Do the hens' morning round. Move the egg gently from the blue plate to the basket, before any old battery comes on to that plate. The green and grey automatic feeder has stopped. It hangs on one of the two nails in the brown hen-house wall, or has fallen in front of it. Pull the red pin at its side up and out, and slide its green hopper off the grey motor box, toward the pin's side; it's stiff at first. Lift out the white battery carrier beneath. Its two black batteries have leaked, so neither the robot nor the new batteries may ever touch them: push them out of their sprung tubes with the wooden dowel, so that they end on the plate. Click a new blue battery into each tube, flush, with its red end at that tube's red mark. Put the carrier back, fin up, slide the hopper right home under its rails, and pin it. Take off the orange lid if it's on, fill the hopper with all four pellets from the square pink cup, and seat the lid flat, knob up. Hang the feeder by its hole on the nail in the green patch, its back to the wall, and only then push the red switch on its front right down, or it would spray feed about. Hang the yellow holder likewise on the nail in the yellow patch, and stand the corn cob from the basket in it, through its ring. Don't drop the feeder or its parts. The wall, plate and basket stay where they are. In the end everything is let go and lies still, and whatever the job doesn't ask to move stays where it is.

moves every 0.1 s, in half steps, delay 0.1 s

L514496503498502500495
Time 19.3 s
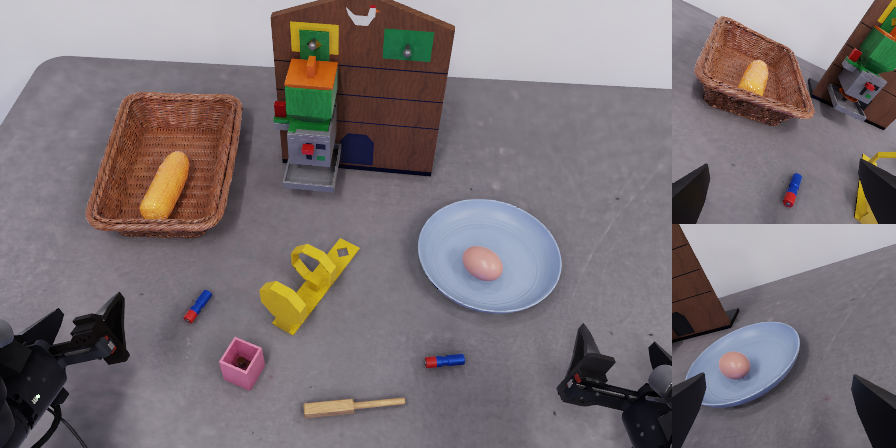C550 R578656336499519598595532494088 L432655347523523594587451491088

L531492508494506502495
L564478519490510507500
L589468529489512509500
L611464536487514511500
L619468541487514511500
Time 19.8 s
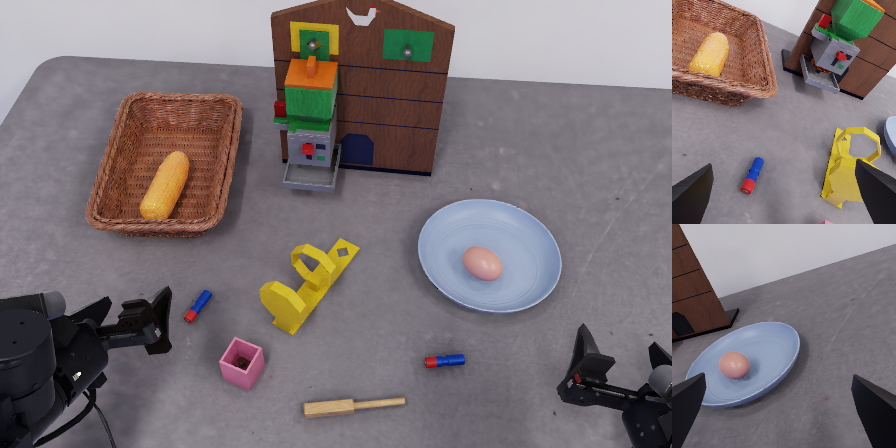C550 R578656336499519598595532494088 L451652351535536586588455484084

L629478540485518513500
L631488540485520513500
L633498538485522517500
L635506536485524519500
L633514534486526523500
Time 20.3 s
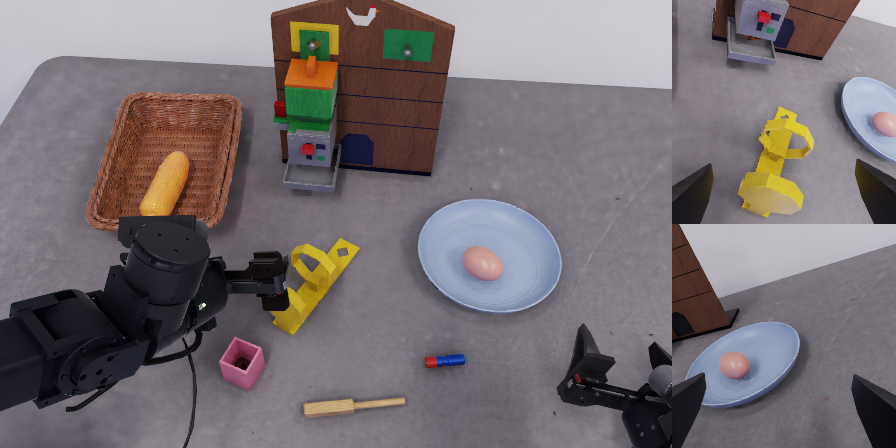C550 R578656336499519598595532494088 L485650360544553573589464472084

L633524532486528527500
L635532530488530527500
L633538528490532529500
L631546528490532531500
L627552528492532531500
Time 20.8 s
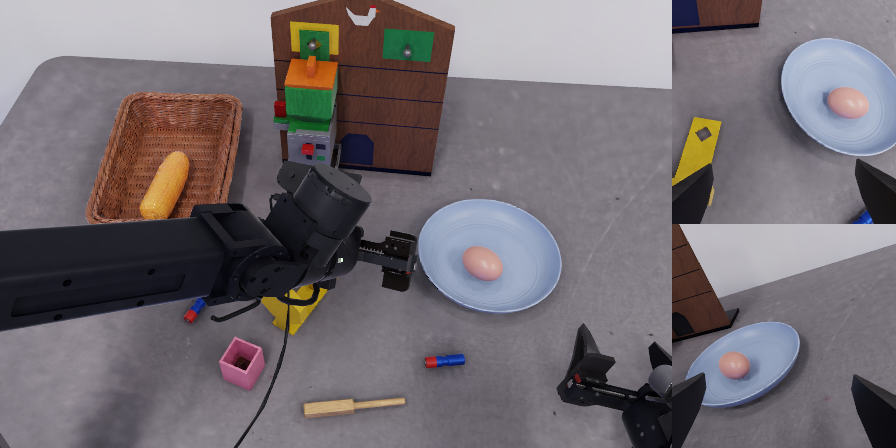C550 R578656336499519598595532494088 L518656369547568556586478454084

L618562525494532531500
L608566522494530531500
L588562517496526528500
L569556511498520524500
L543542507497514518500
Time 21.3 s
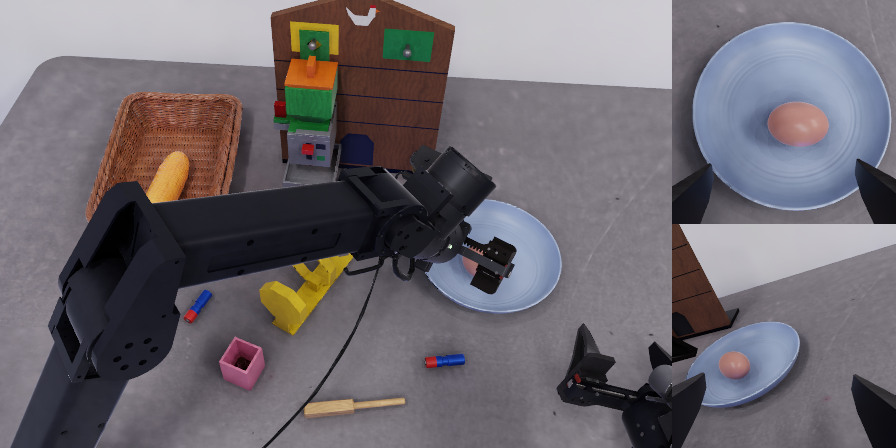C550 R578656336499519598595532494088 L543667375543578545578493437084

L526532502497510512500
L510522501499506508500
L504520500
L500518498
L500516498
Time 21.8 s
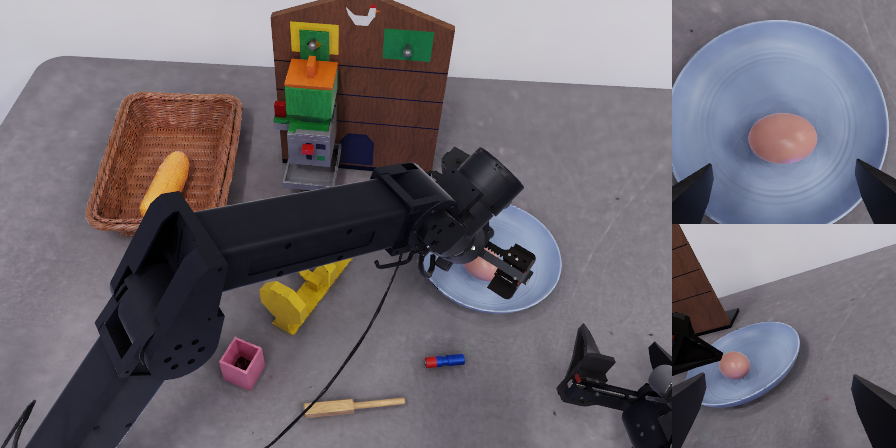C550 R578656336499519598595532494088 L547669376542580543575496434084

L502516498
L500516498
L500512498
L500508500
L500506500
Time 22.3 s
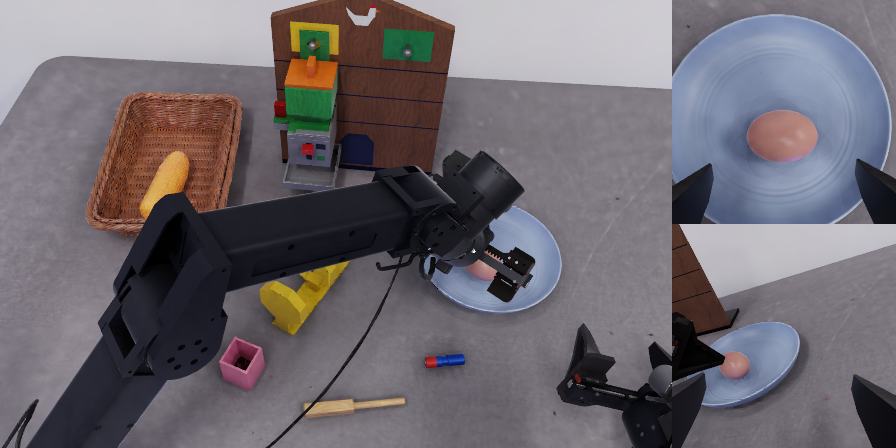C550 R578656336499519598595532494088 L547671375541581542575497434084

hold
hold
hold
L504510506
L509522509
L517540519498498500500
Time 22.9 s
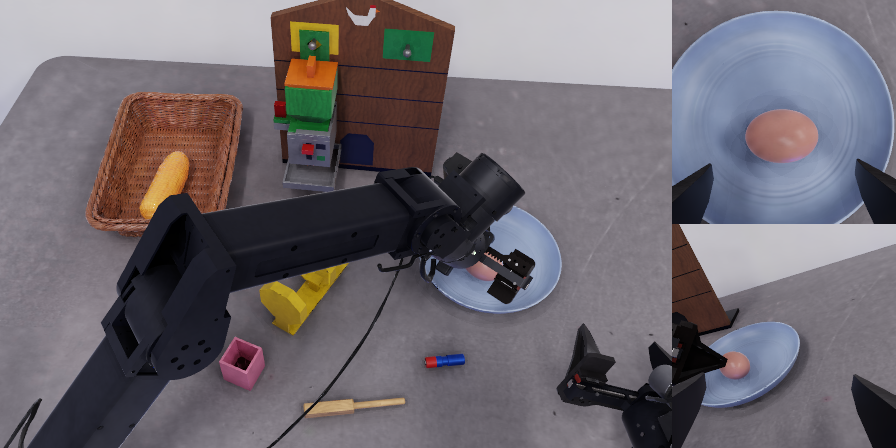C550 R578656336499519598595532494088 L548673376541581542575497434084

L524552528
L520548529
L516540523
L513520519
L509510513
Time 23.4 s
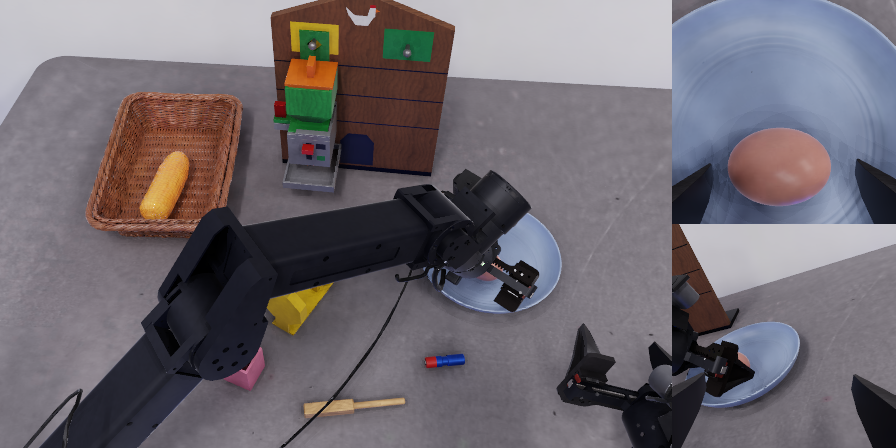C550 R578656336499519598595532494088 L552684381540582542576497435084

L505504508
L502502504
hold
hold
L500500502500500500495
L500500502500500500495
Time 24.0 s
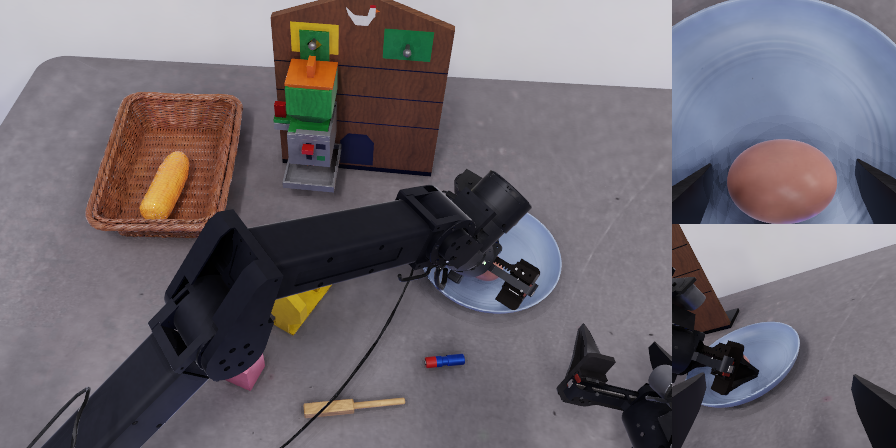C550 R578656336499519598595532494088 L553685382540581542575497434082

L500500502500500500492
L500500502500500500492
L500500502500500500492
L500500500500500500492
L500500500500500500492
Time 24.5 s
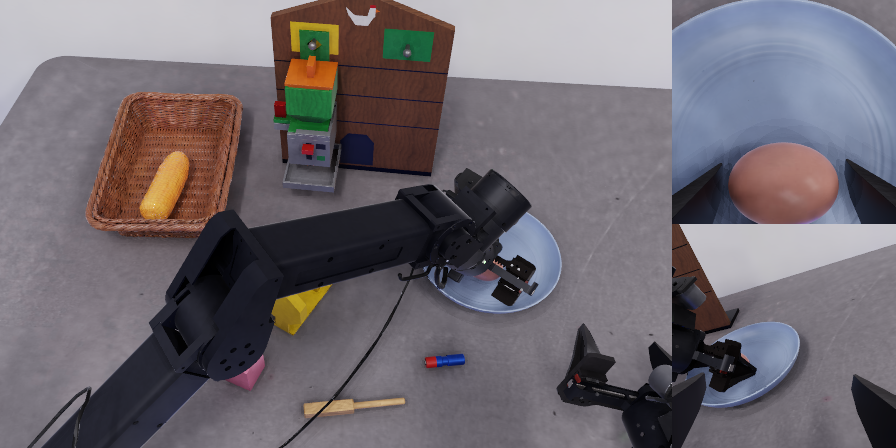C550 R578656336499519598595532494088 L553685382540581542575497434068

L500500498500500500492
L500500500500500500492
L500500500500500500492
L500500500500500500492
L500500500500500500493
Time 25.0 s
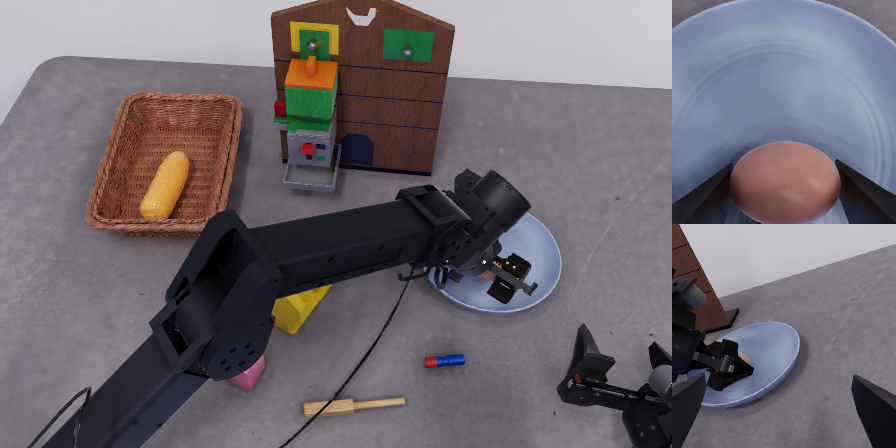C550 R578656336499519598595532494088 L553685382540581542575497434059

L500500500500500500495
L500498500500500500506
hold
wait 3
L500488500
L500478500
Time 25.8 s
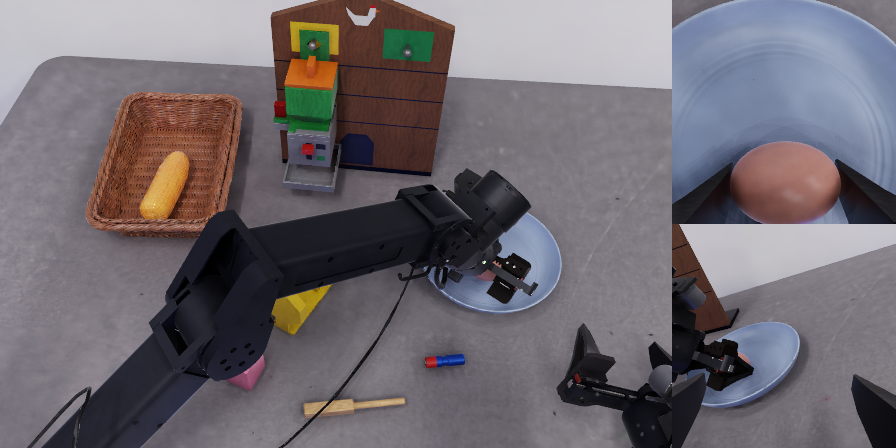C550 R578656336499519598595532494088 L552684382540582542575497434059

L490450499
L478426500500498500500
L434420503500492498500
L394428504502488498500
R489494509 L371444512502484498500
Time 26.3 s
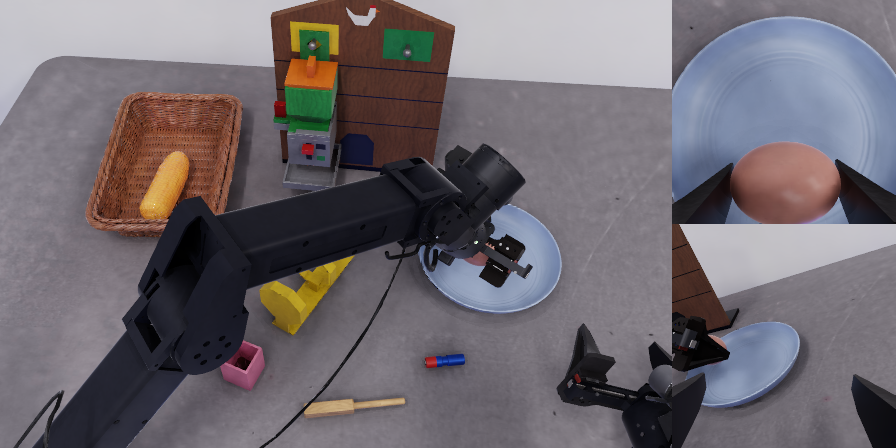C550 R578656336499519598595532494088 L541671380538582542577497437059

R475488520 L369450516502484498500
R451468546500504496500 L369454518502484498500
R431448565502508494500 L369456520502482498500
R416438583507510491500 L370460530502482498500
R409442589508512493500 L370464536502480498500
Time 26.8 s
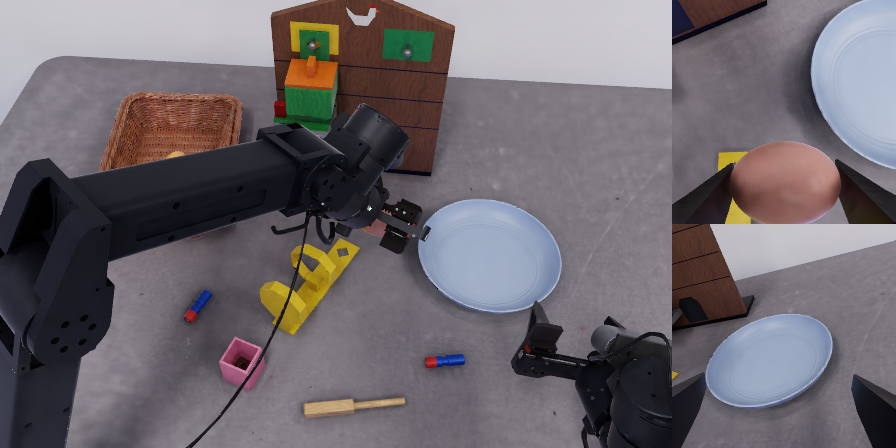C550 R562653347498526597597525495088 L508661385531582547586496449059

R401456592506510494500 L371470544502480498500
R399466592506508494500 L371474550502480500500
R397480590503508492500 L376482560502480500500
R395488590503506492500 L381486567500478500500
R394498588501506490500 L388494579500480500500
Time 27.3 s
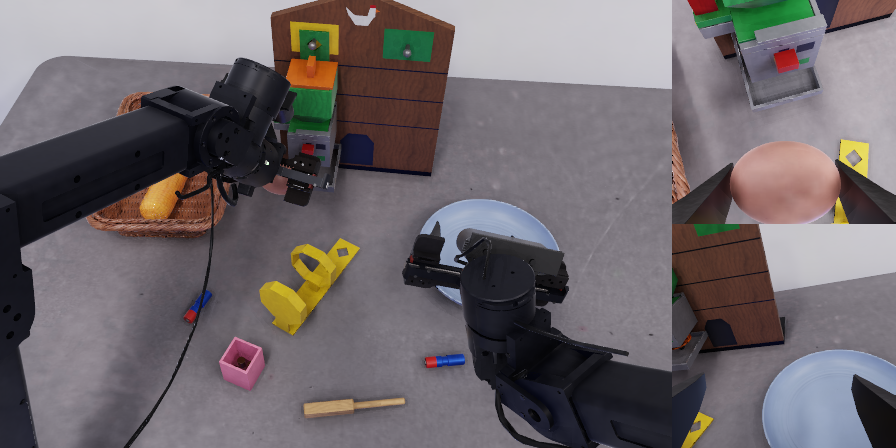C550 R536647369503525597598518492088 L477656400522582553594497467059

R392506589501506488500 L394498586502480500500
R394514586501504486500 L401508592500482500500
R396524586501504484500 L407512597500484500500
R404534580499504484500 L416518605500486500500
R411540573499504484500 L420522606500486500500
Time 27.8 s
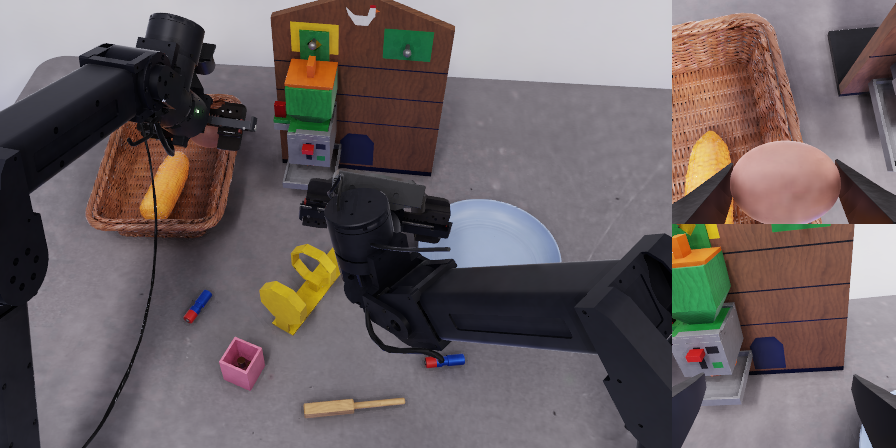C550 R510649391507522597599509490088 L452658424512581557598497483059

R423544564499504486500 L428530602500488500500
R430546558501504486500 L433536597500488500500
R445542544499502488500 L455552568498492500500
R457536535499502490500 L477564538
R472526522499502492500 L497566518
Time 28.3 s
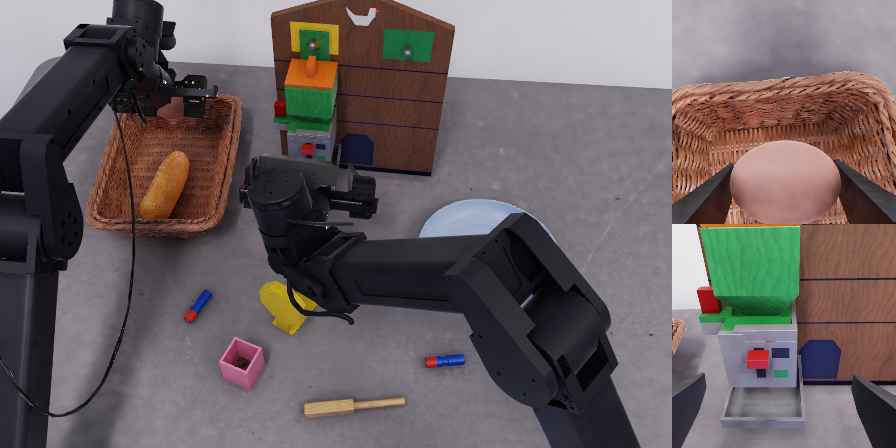C550 R493657404510520597599502489088 L438669444506582557600497493059

R481524513500502494500 L503560516
R490520505 L503544512
R496516502 L503532508
R500514500 L500520504
R500514500 L500516504
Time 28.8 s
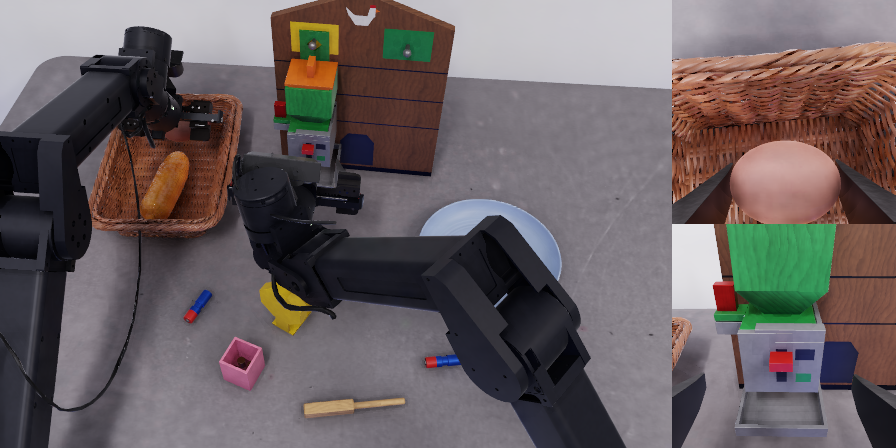C550 R491658406511519598599501489088 L438680445507582557600497492059

R500514500 L502514504
R500514500 L502512504
R500512500 L500508502
R500506498 L500508500
L502504502
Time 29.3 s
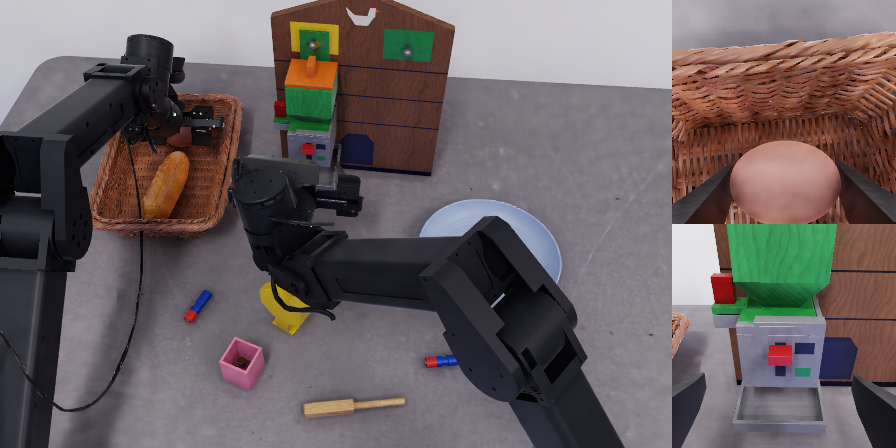C550 R491660406512520597599500488088 L438682445507582557600497492059

hold
hold
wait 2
R501504510 L500500500502500498514
R504504520 L500500500500500500512
R507508544 L500498500500500500507
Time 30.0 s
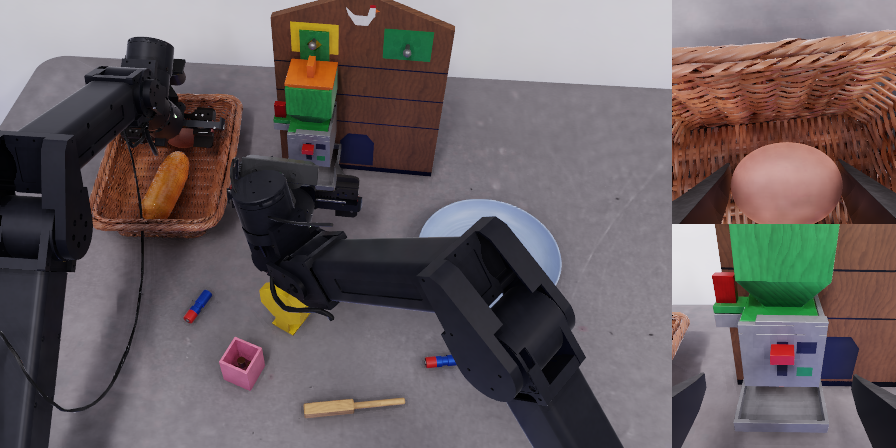C550 R491660408512520597599500488088 L438683446508581558600497491070

R509510562 L500496500
R509514565 L500494494
R509514560 L498484494
R502512548 L497458492
R501508538 L497440488
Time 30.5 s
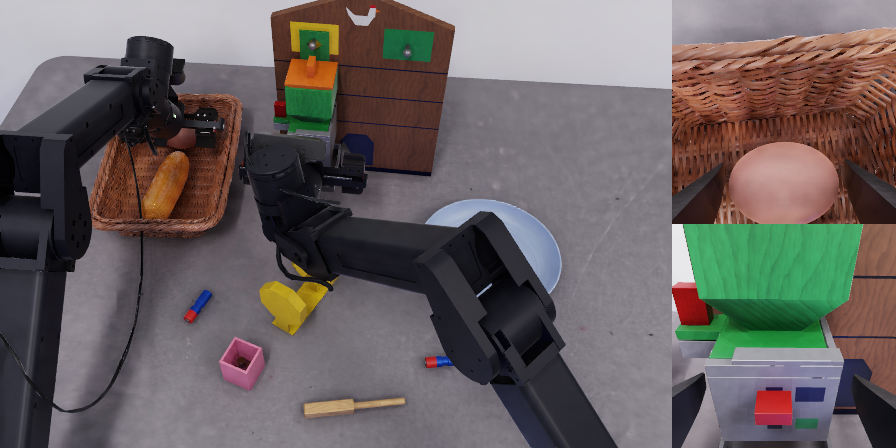C550 R494663421513520597599500487088 L438681445508582557600497491070

R500506526 L497420484
R499506518 L498410480
R499504508 L499430482
R498502504 L499454486
L497484490
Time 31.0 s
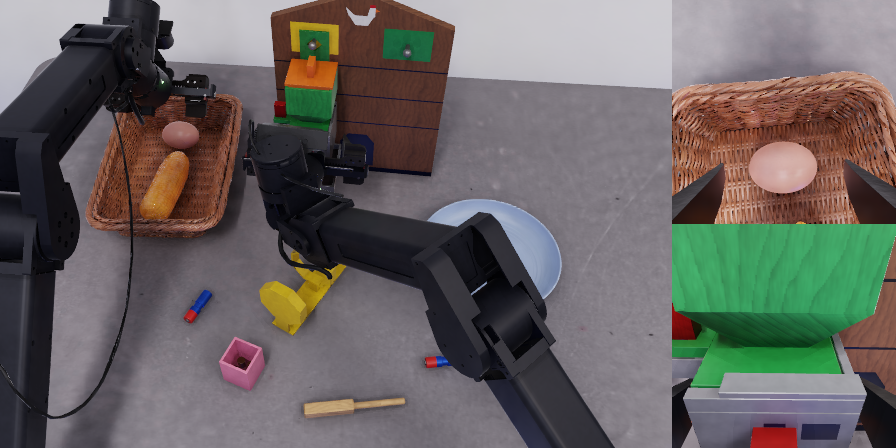C550 R494663425512520597599499487088 L438663442508581559600497491070

L497496492
L500496496
L500494498
L500494498
L498494498
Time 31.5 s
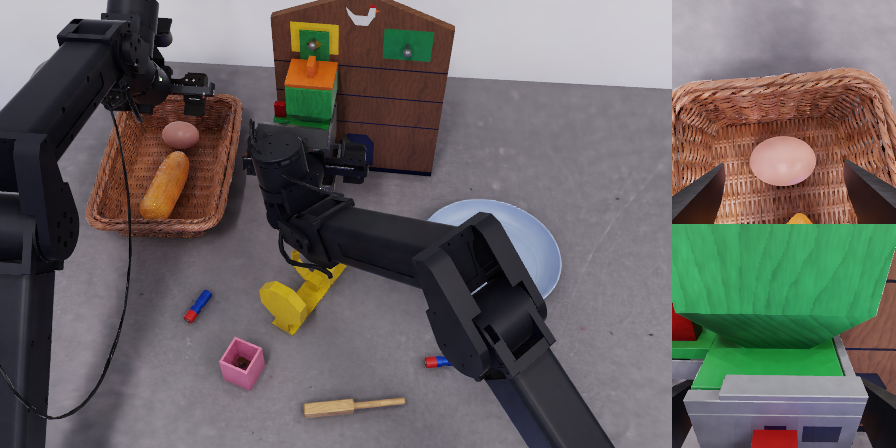C550 R494663425512520597599500488088 L438664441508582557600497491070

L500494500
hold
hold
hold
hold
R500500500500500498460
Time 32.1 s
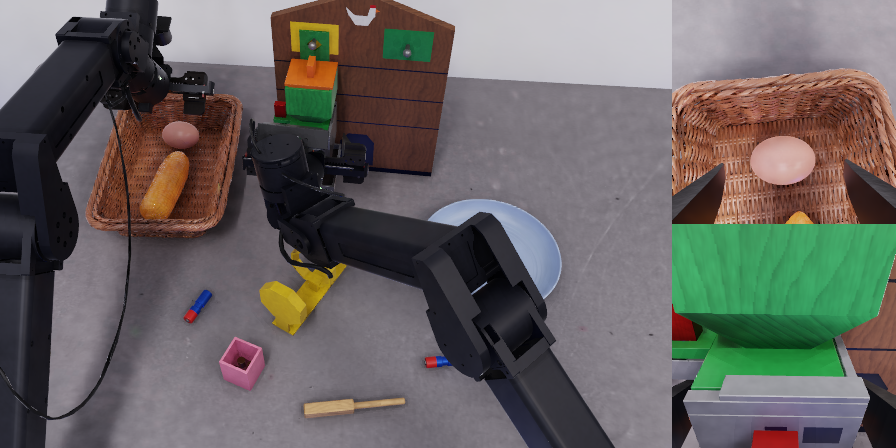C550 R494664425511520597599500488088 L438663441508581558600497491070

R500500500500500498460
R500500500500502500460
R500500500500502500460
R500500500500500500460
R502500500500500500460
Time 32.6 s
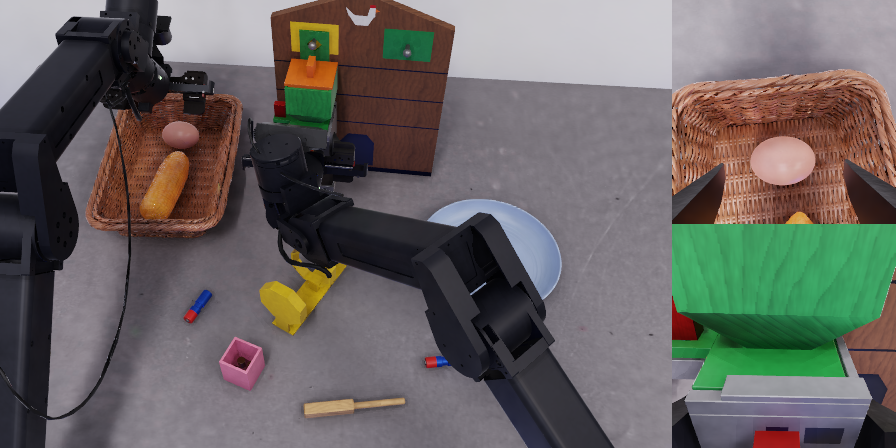C550 R494664425512520597599499488060 L438663441508581558600497491070

R500498500
R500494500
R500484500
R500476500
R500474496
R497472492502500504490
R495472490
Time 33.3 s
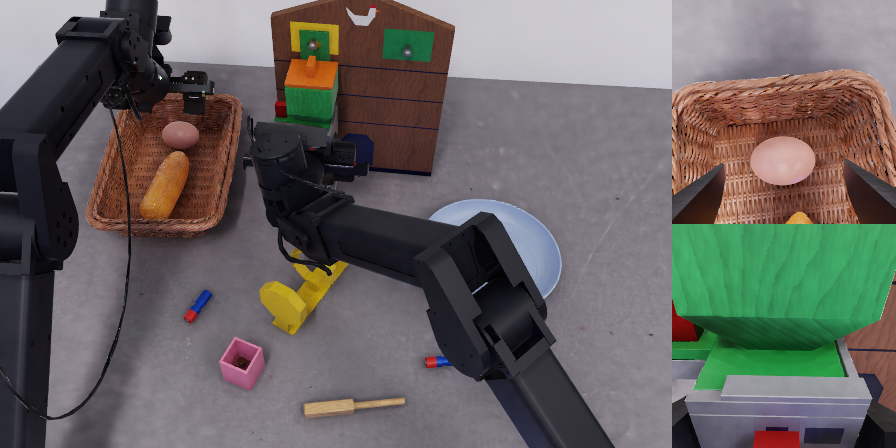C550 R494663424513523597599497488060 L438663441508581558600497491070

R493472490504498504490
R494472494506500504490
R494472496506500506490
R494472496506500506490
R494472496506500506490
R494472496506500506490
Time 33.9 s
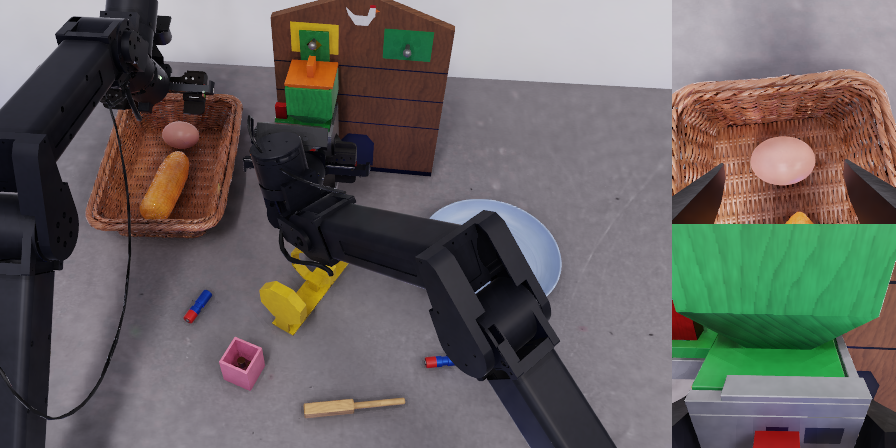C550 R494663423512523597599497488060 L438663441508581558600497491070

R494474498506500506490
R498478502506500504490
R502480502506502504490
R502484502
R502490502
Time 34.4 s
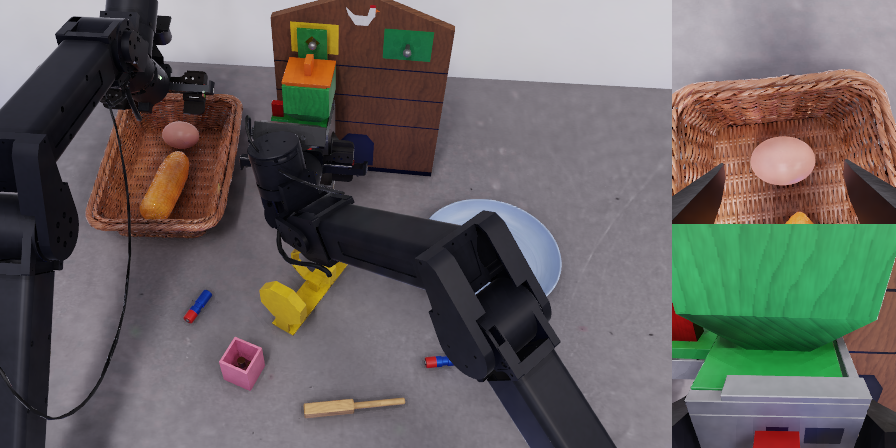C550 R493661423511521597599499489060 L438663441508581558600497491070

R502494502
R502496502
R502496502
R502496502
hold
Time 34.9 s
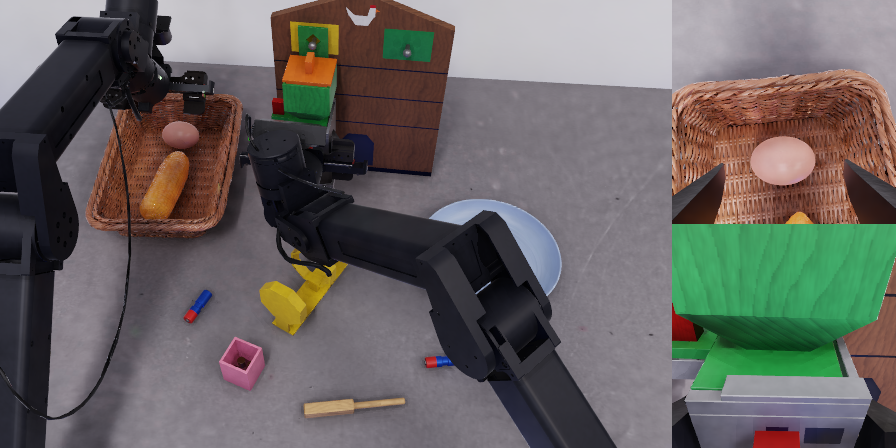C550 R493661423512521597599499488060 L438663441508581558600497491070

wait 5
R500500498500498500490
R500500494498496500490
R497502486
R495502482
R494502476
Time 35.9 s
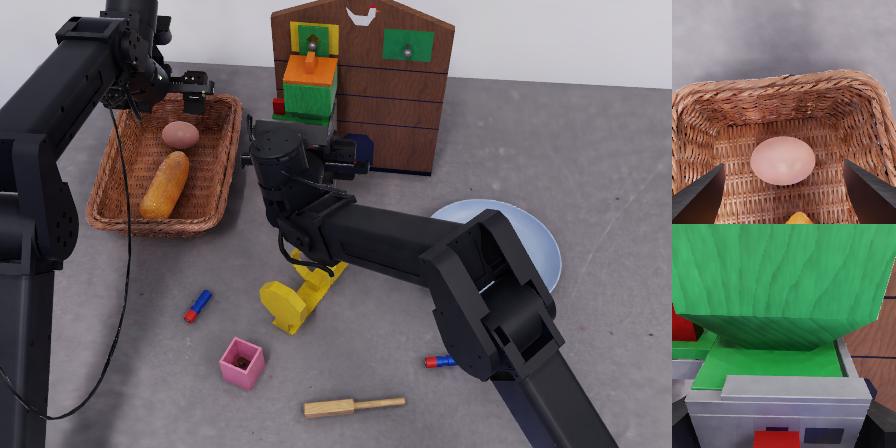C550 R494660421511521597599498489060 L438663441508581558600497491070

R492504471
R491504465
R493500462
R496500472
R499502482
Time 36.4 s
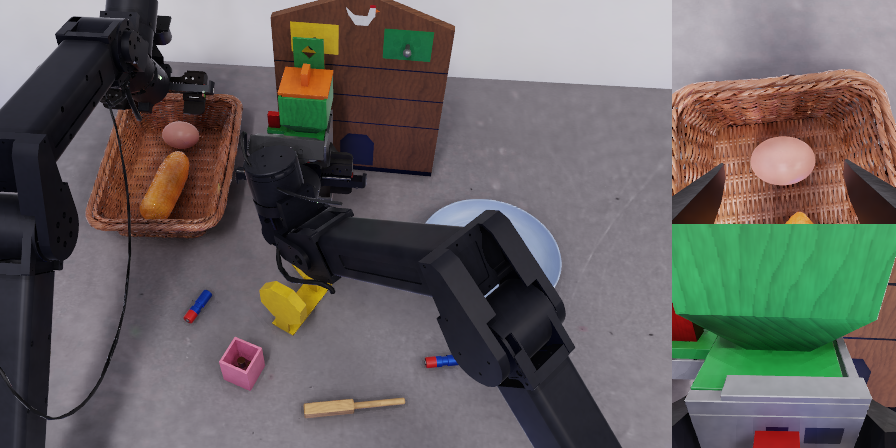C550 R492660415510521597600498490060 L438663441508581558600497491070

R501504490
R502506494
R500506496
R498504496
R498504496
R498506496
R500504496
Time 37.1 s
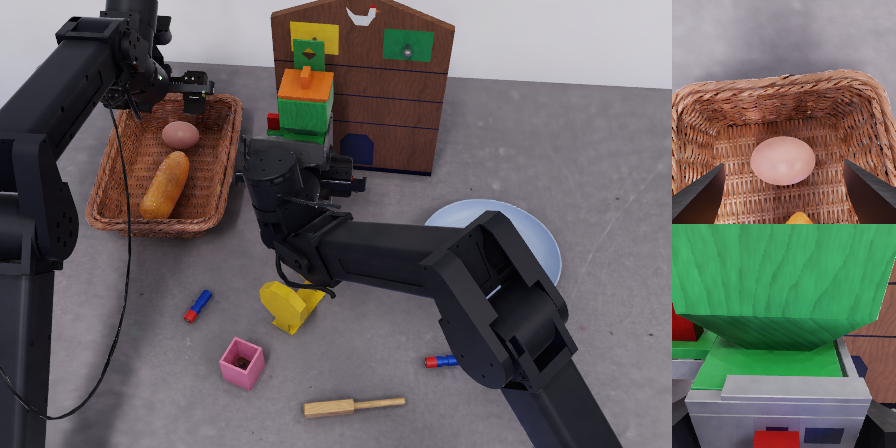C550 R492660414510521597599499490060 L438663441508581558600497491070

R500504498
hold
hold
hold
R514494495500496500490 L507500489498502500514
R527488490500494498490 L516500479494504500514
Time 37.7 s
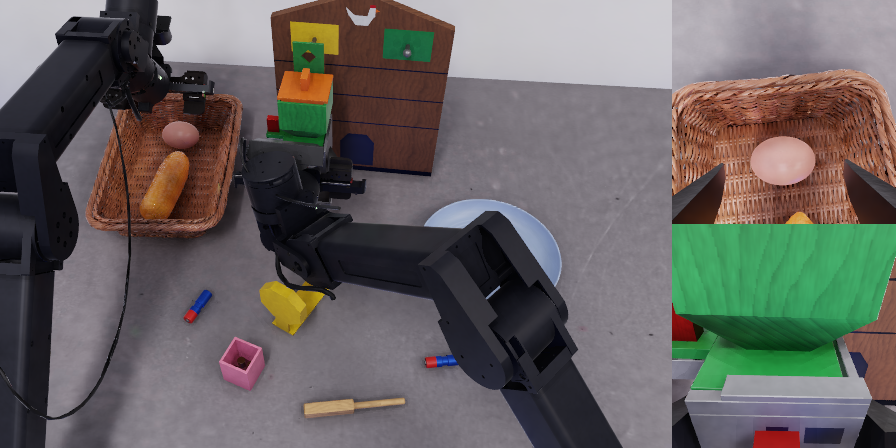C550 R493661413510522597600498490060 L438663441508582557600497491076

R561472481502484500490 L542498451488510501508
R588462475502478500490 L565492427484516501500
R612464469504472502490 L583492405480520502500
R622474465506468502490 L588492397478522502500
R616496463504464500490 L588494391476522504500
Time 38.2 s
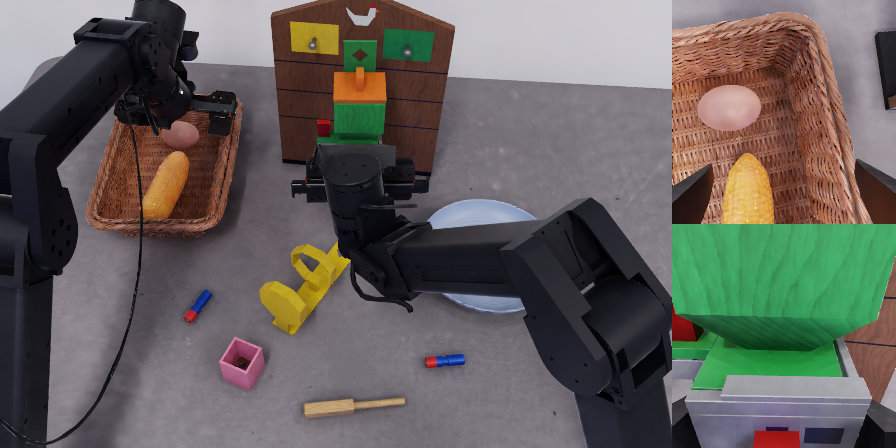C550 R517655406496522597600499505060 L452662424512589545598496480083

R603508462504464498490 L588496391474522504500
R578516468504466500490 L586496389474522506500
R556516474504472502490 L584496387475522508500
R529508484506478502490 L582496387475520510500
R513502489506482502490 L582496387477520512500
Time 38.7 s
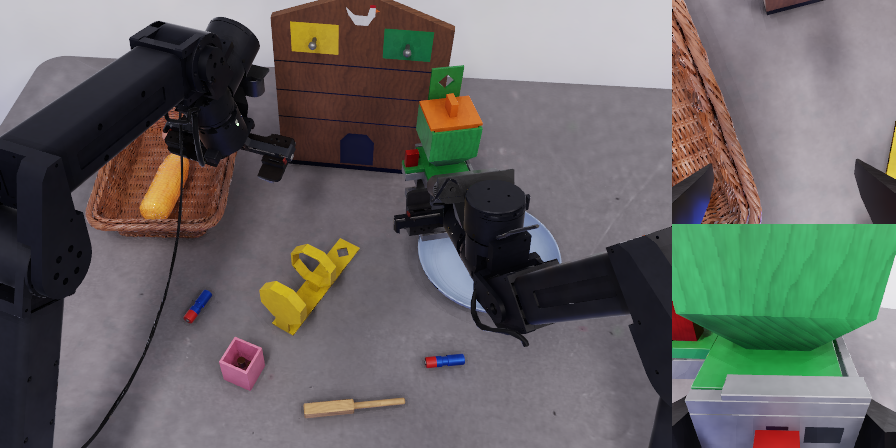C550 R539660399479524595598499521060 L474661398515596524592495462083

R500494494506486502490 L574496394479518512500
R494492496504490500490 L569492402481518513500
R490490499504494500490 L552492420485514511500
R490492499504494500490 L541498433487510511500
R492494499504494502490 L523502456491506509500
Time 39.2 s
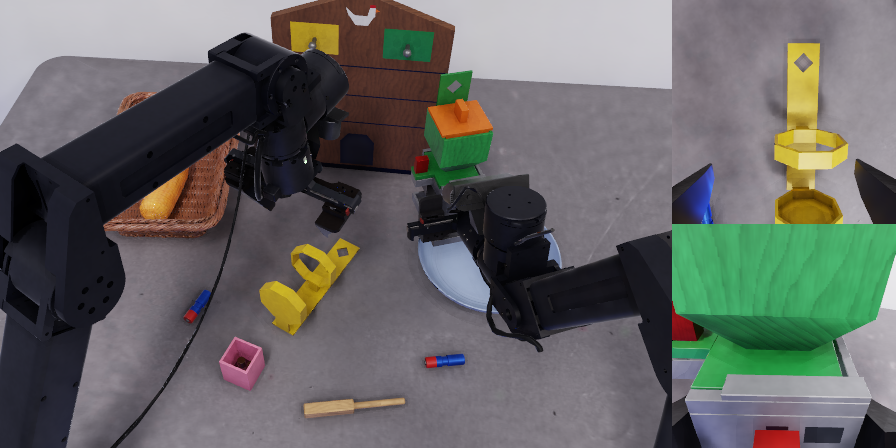C550 R540660398476523594597499525060 L492660377510599509586496449083

R492494499504494502490 L512500473492502507500
R494496498 L501500486496500504500
L497502492
L496502494
L496500496
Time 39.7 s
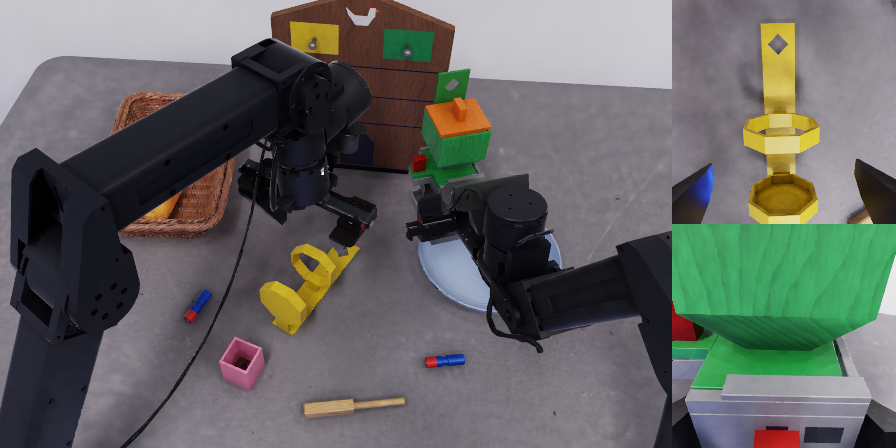C550 R539659398474521594596499527060 L493660374508600506586496449083

L498498496
L498498498
L498498498
hold
hold
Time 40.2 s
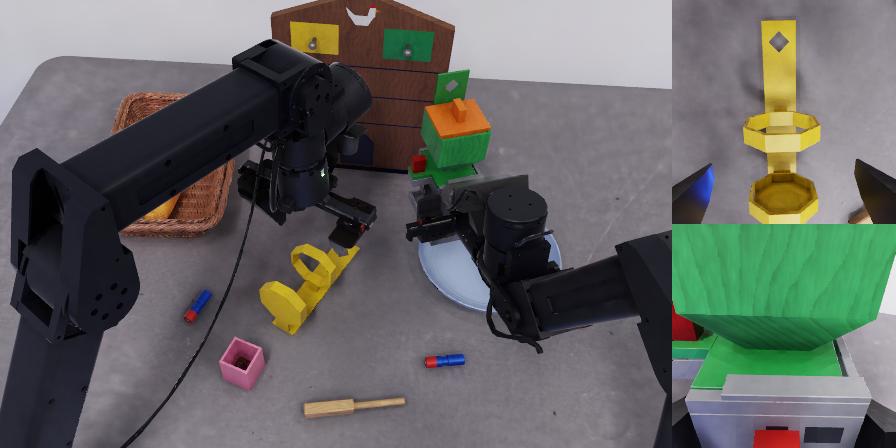C550 R539659398474521594596499527060 L493660374507600505586497449083

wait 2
L500508500
L500518500
L502542504
L504558506
L505562508
L505558510
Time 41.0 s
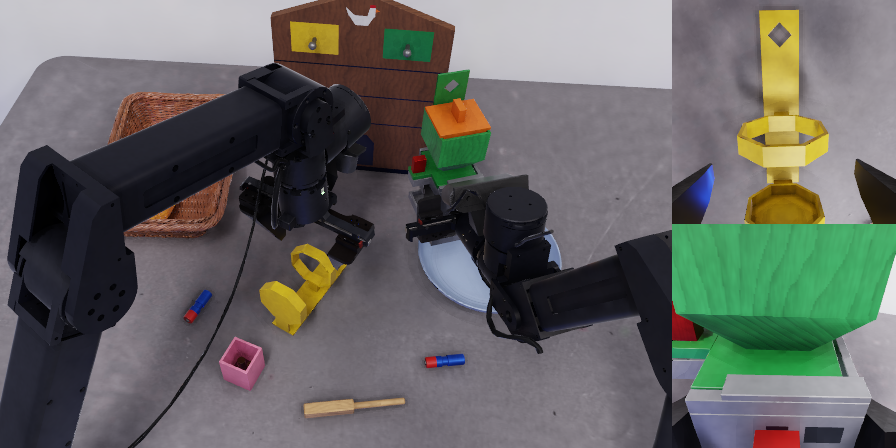C550 R539659398474521594596499527060 L493671373506600505586497449083

L505546510
L505542510
L503530508
L500522506
L500512504
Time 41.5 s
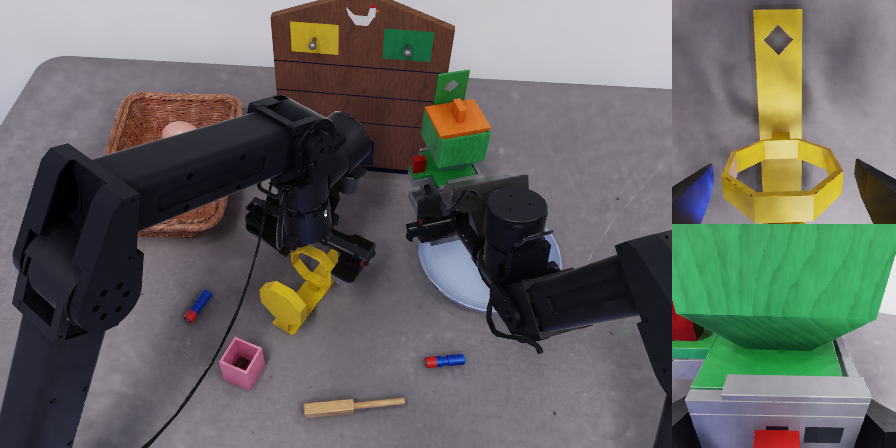C550 R539659398474521594596499527060 L494677374507600506586497449083

L500508504
L498508502
L498508502
L498506502
L498506502
L500504502
L500504502
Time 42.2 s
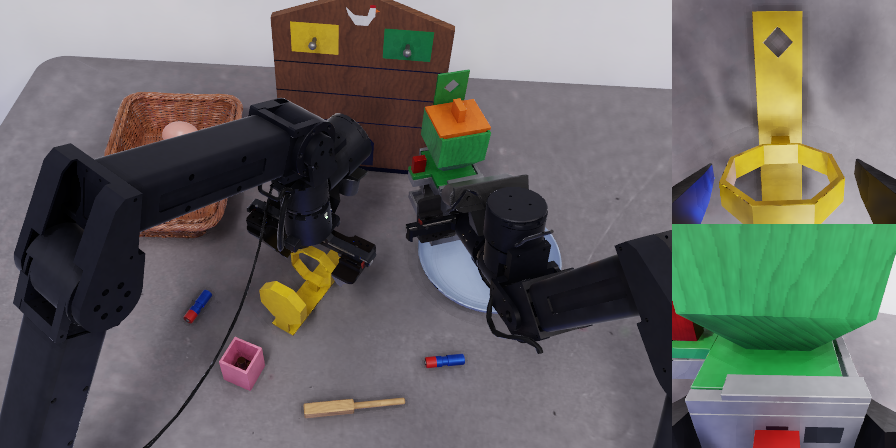C550 R539659398474521594596499527060 L494678374507600506586497449083

hold
hold
hold
L500500500500500502460
L500500500500500502460
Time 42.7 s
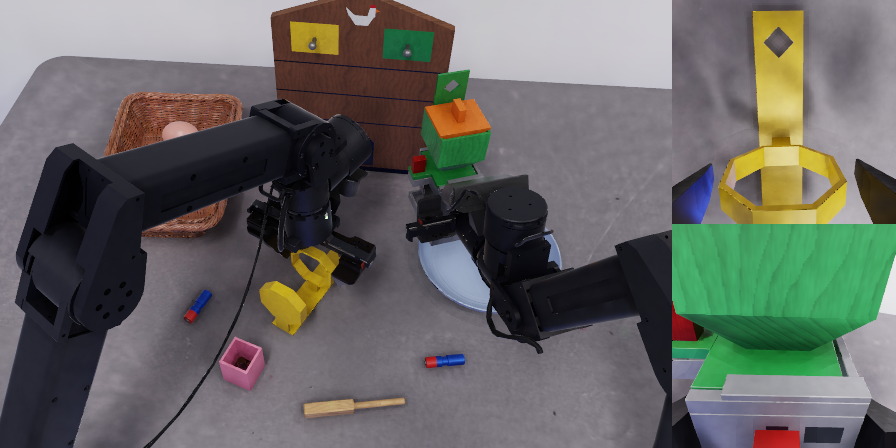C550 R539659398474521594596499527060 L494678375507600506586497449070

L498500498500500502460
L498500498500500500460
L498500498500500500460
L498500498500500500460
hold
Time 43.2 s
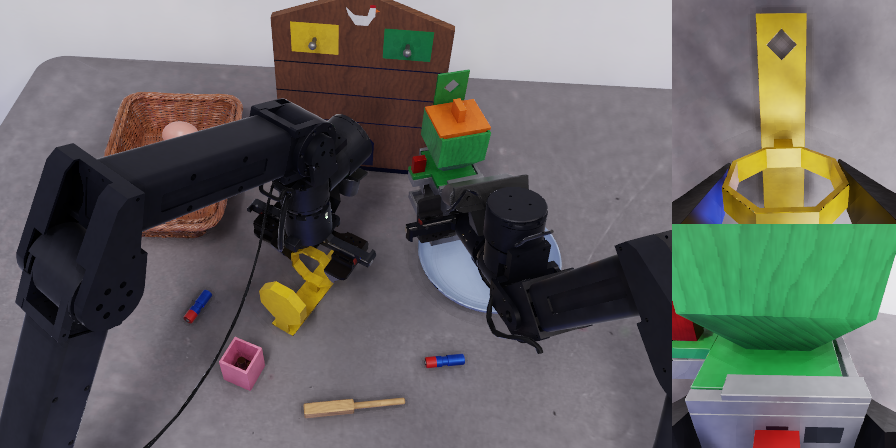C550 R539659398474521594596499527060 L494678375507600506586497449062

hold
L500490500
L500480500
L500450506508500497490
L499426512517500493490
